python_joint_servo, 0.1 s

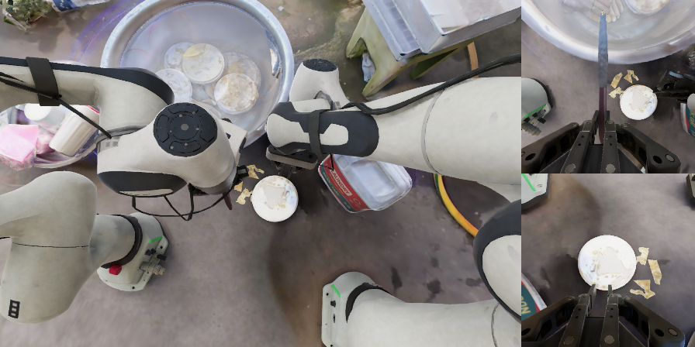R joints -4 24 39 -133 2 130 -148, 297 -45 61, -47 2 -88, -2 100 3, 24. L joints -81 -44 35 -166 24 124 -104, 190 96 209, -4 -2 -100, 57 -82 -1, 15. Camera 125 -16 851, 19 5 -98, 26 -96 0
right.servo_j([-0.073, 0.413, 0.677, -2.327, 0.035, 2.262, -2.585])
right.gripper.move(0.024)
left.servo_j([-1.413, -0.769, 0.605, -2.892, 0.425, 2.161, -1.817])
left.gripper.move(0.015)

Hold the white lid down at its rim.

right.servo_j([-0.088, 0.376, 0.693, -2.345, 0.026, 2.230, -2.581])
left.servo_j([-1.378, -0.787, 0.697, -2.849, 0.504, 2.116, -1.685])
left.gripper.move(0.000)
